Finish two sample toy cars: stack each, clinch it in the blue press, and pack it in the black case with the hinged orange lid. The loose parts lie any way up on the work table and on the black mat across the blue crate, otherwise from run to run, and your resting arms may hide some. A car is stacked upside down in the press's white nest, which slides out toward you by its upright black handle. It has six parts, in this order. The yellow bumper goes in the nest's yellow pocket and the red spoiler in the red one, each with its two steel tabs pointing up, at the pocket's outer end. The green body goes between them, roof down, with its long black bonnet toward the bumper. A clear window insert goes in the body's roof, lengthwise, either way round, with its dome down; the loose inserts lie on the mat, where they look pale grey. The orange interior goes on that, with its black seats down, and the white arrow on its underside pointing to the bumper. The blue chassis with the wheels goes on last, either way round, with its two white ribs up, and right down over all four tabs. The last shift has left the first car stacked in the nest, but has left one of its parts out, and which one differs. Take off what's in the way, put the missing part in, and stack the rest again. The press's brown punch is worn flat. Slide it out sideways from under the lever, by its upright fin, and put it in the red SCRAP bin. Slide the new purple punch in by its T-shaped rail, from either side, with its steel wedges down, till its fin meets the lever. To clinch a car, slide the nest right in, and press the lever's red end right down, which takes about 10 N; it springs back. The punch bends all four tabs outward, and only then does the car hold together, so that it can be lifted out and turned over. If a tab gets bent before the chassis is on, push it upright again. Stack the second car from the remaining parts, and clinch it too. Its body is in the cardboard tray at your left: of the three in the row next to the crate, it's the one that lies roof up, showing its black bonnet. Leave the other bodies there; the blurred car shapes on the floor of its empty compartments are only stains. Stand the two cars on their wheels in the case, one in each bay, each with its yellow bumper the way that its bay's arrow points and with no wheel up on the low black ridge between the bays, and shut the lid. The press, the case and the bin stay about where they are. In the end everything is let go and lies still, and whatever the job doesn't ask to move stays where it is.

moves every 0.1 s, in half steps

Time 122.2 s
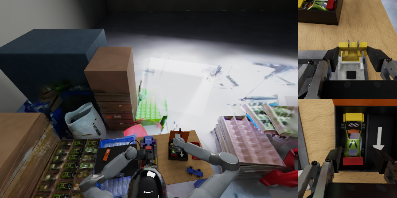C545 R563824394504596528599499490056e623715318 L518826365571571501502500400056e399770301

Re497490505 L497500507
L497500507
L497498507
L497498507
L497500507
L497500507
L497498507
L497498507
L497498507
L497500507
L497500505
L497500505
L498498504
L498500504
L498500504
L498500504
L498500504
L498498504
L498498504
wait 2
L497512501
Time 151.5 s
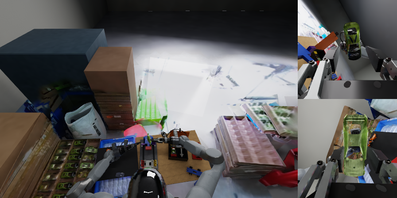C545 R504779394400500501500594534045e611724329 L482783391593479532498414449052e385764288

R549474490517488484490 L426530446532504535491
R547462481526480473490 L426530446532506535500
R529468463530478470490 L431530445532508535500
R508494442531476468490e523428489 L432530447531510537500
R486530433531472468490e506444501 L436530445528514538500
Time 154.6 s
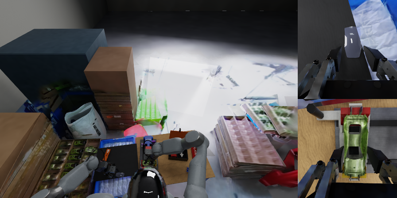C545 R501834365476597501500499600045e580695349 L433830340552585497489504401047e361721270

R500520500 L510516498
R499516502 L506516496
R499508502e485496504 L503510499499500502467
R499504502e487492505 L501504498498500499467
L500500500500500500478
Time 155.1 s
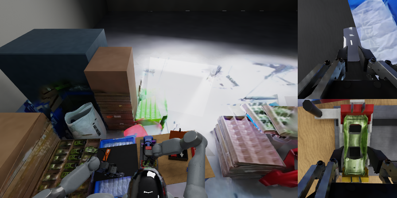C545 R501837365476597501500499600045e578696350 L434833339552585497489503401023e362724270

L499500502500500500491
L500500500500500500491
L499500502500500500491
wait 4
R500500500500500500514
R500500500500500500511
R500500500500500500508
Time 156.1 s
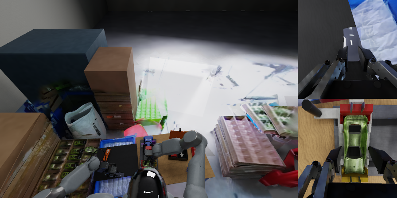C545 R501837365476597501500499600055e578695350 L434833339552585497489503401023e362724270

hold
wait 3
R504474500 L500486500
R509448500 L500472500
R513428502497504512500 L505452504499498497490
R513422502492508525500 L510438507496498494490
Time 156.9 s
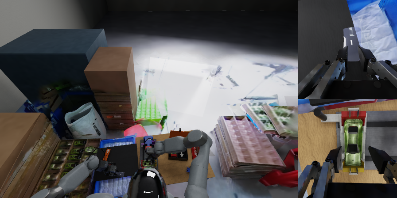C545 R503826366470595500502501600055e585690346 L435826340554584496490502401023e361722270

R518430509491512538490 L524422523490494480490
R517440510491516547490 L538412541484488468490
R524448514488518548493 L543418558483486467490
R525452517488518548500 L547424563481486466490
R527454526489520546500 L554428568482486464490
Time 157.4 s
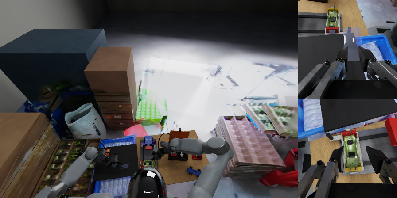C545 R506810370432574498512514598046e610693332 L448804350577563490498487401023e364730276

R527456531488518548500 L555434571482484464490
R526456535488518548500e555562451 L558440573482484464490
R530462539489520546500e543568456 L560446573482486464490
R528460543490520548500 L563450577482486464490
R528462543488518548500 L563454577479486465490
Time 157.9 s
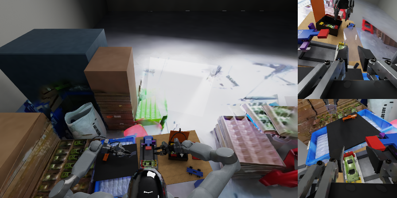C545 R511797378407536505517532593046e620708322 L465788369595532492502469405023e373747288

R530466543489518546500 L565458578479486465490
R527468544489520546500 L569462578480486464490
R523470544489520546500 L572468577480486464490
R516470545489518546500 L572474577480486464490
R505466545488516548500e478586491 L571478574481486466490
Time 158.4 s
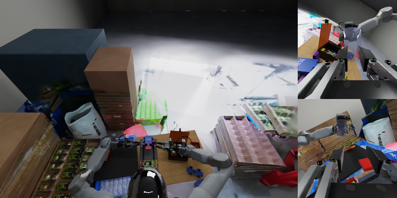C545 R516786389402493519514549586046e618724321 L486778388600497501499452412023e390762301

R501466545490516548500e475590488 L573484571480486468490
R495472538492516540500 L562490552484488472490
R489478528491512533500 L550498535488492479490
R489480519494508526500 L535504524490492484490
R488488512495506520500 L532508517491494487490
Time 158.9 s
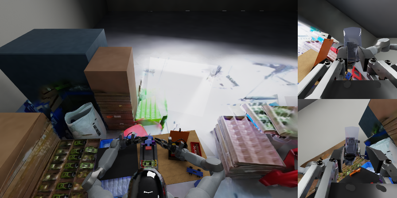C545 R514778397412465531506558581046e612740320 L500775399597477511495442418023e404771306

R495494506497504510500e495526487 L514508507495498493490
Re502514487 L503504504
R504500502 L496502500
R504500502
R504502502
hold
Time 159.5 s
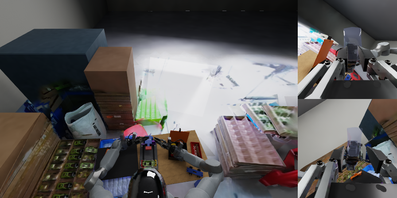C545 R513778398413463532505558581046e611743319 L502776400596475511494441419023e406772306

hold
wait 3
R485492508496498498500
R468484516495498496500
R460476514
R459480507
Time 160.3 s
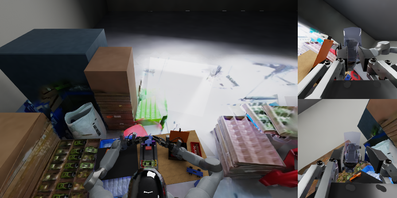C545 R508775401412465533506560580046e610741320 L501776400596475512494441419023e406772306

R465488503e489510504
R471490504e493510501
R481490507
R481492502
R487494500500498500468
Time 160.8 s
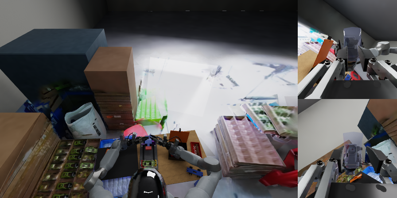C545 R503774403412465533506561579041e609742321 L501776400596475512494441419023e406772306

R492494498500498500468
R496496498500498500478
R498500499500498500489
R498500499500500500489
R497500501500500500489
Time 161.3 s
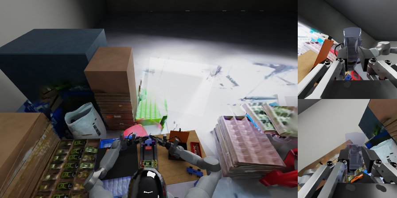C545 R503773402412465532505560580026e608742321 L501776400596475512495441419023e406772306

hold
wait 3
L502500501500500500514
L502500501500500500513
L502500501500500500510
hold
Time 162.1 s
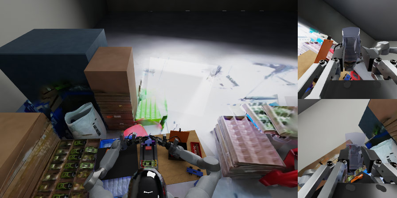C545 R502773402412465532505561579026e608742322 L501776399596475511494441419035e406772306

hold
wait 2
L484506501
L468510498
L440518495500496504500
L425522495500496504500
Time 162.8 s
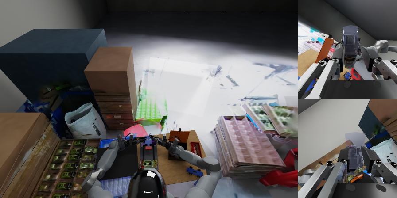C545 R502773402412465532505561579026e609741322 L494778398596476512495441419035e402770303

R509498491500498496490 L414526490497486516484
R518498482499494493490 L410530488493478528484
R493482463499486479490 L411524473492478530489
R459464447500476467490 L421516471494478530500
R440466436502472463490 L421520466494480530500
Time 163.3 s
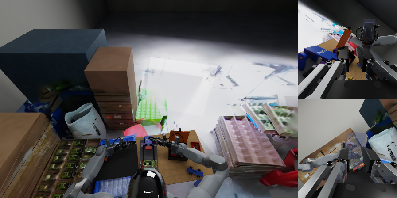C545 R499770395404483521507560580026e615731321 L470786395595502532527439425020e383761285

R436492431502472459490e521442503 L421516466494480530500e441450416
R442528427503472457490e510460507 L423522467494478530500e449446418
R452536439507476459490 L421522466494478530500
R463552447507478457490 L421522466492478530500
R468562447507476457490 L423522467494480530500
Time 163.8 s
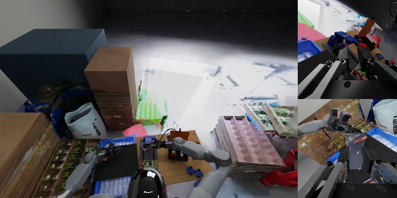C545 R487781379403523499512552584026e616719325 L447793388581530551558447439020e368743266

R480568455510476456490 L423524465494480530500
R486570460512478457490 L421526466491478531500
R496574467514480458490e477484524 L423530465491480531500e470376483
R500576467515480456490e473490525 L432528467493482528500e482394491
R498540481509488478490 L460520476496488518500
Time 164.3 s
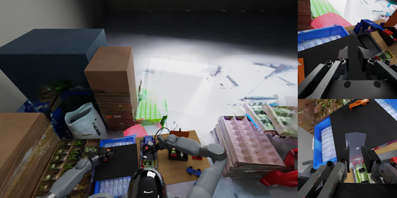C545 R486800371420559487514538592026e609712333 L426800381559552562581462455020e361717258

R498536481510488478490 L455524478495488520500
R513568482516484461490 L429532477493480528500
R512572475518480458490 L418536476492476530500
R515572478520480459490 L424532479493478528500
R524576483520482459490 L431534487493480528500
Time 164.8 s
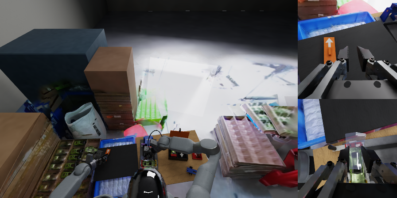C545 R490817368447584490510518598026e600708340 L407809376531568567595483474020e363721247

R524572483522480459490 L438538490494480526500
R522560486518484467490 L455534496495486520500
R518548486515486474490e441472529 L469532500495490515500
R517538493512490479490e445466527 L473524509498492514500
R516530494510490483490 L478522509498492513500
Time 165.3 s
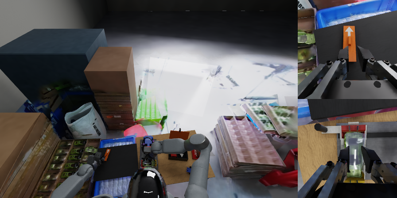C545 R495830366471596499501502600026e587703347 L397818375511574566599498486020e362719251

R512518494507494490490 L488512507499496506500
R503506495e489492504 L496502503
Re492492503 L496498503
L496498503
hold
